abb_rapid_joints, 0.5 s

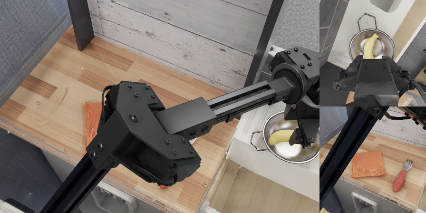R joints -31 42 -30 1 76 27, 378 -234 69, 2 -1 -100, -88 -48 -1, 35. Camera 26 -184 604, 45 25 -86, 48 -88 0
MoveAbsJ [-30.8,42.0,-30.0,0.6,76.3,27.0], vmax, fine, tool0;
g_MoveTo 35.0;

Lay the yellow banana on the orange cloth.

MoveAbsJ [-31.2,47.4,-37.9,1.1,79.5,30.5], vmax, fine, tool0;
g_MoveTo 35.7;
